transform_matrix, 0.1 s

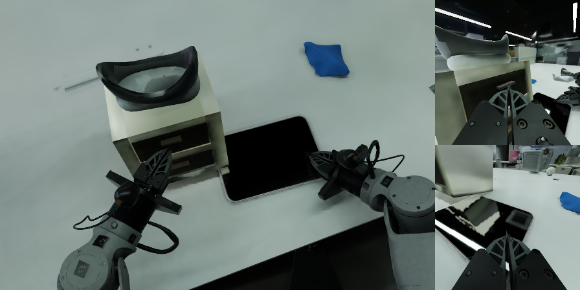R 479 -274 14, 77 39 -51, 45 -89 1, 0. L 528 17 183, 70 -71 -6, -71 -71 0, 0. Camera 214 -12 875, 38 -8 -92, -32 -94 -5
right matrix: 0.447 0.453 0.771 0.479 0.236 -0.892 0.387 -0.274 0.863 0.009 -0.505 0.014; gripper: 0.000
left matrix: 0.038 -0.709 0.705 0.528 -0.044 -0.706 -0.707 0.017 0.998 -0.004 -0.058 0.183; gripper: 0.000

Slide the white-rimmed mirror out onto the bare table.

right matrix: 0.480 0.413 0.774 0.465 0.216 -0.911 0.352 -0.308 0.850 -0.002 -0.527 0.005
